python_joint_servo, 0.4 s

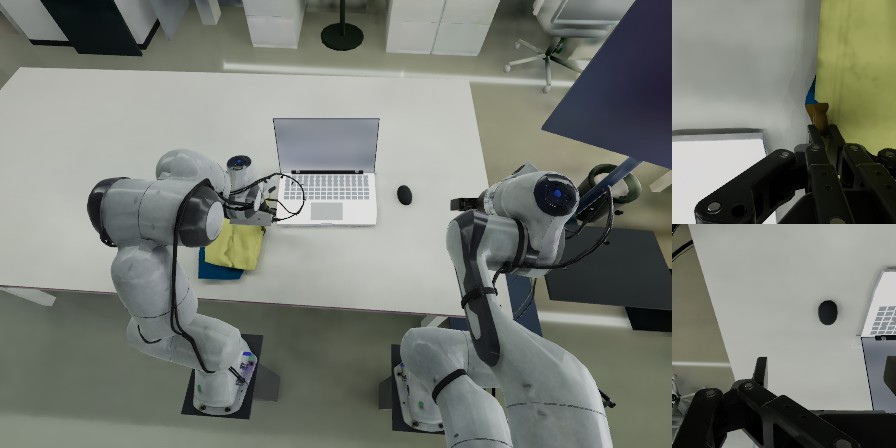R joints -4 -62 -7 -159 -4 126 -9, 352 -364 404, 48 -2 -88, -1 100 -3, 88. L joints -11 14 6 -142 -5 156 -3, 471 271 44, -1 -1 -100, -3 100 -1, 10. Camera -126 -42 1129, 49 3 -87, 7 -100 0
right.servo_j([-0.065, -1.084, -0.117, -2.784, -0.063, 2.206, -0.156])
right.gripper.move(0.088)
left.servo_j([-0.184, 0.249, 0.100, -2.483, -0.084, 2.726, -0.056])
left.gripper.move(0.010)

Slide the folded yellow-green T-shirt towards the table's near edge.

left.servo_j([-0.202, 0.259, 0.113, -2.502, -0.060, 2.763, -0.086])
left.gripper.move(0.000)
